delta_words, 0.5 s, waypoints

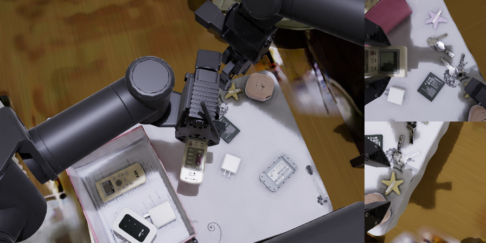R 135 827 379, 0 100 0, 70 0 72, 59. L 35 775 202, 1 100 -2, 99 -2 -15, 50. Camera 905, 0 95 30, 100 0 0

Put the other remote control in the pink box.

R right 0 open 1 L left 61 up 57 near 23 tipaway 1 cw 17 close 18
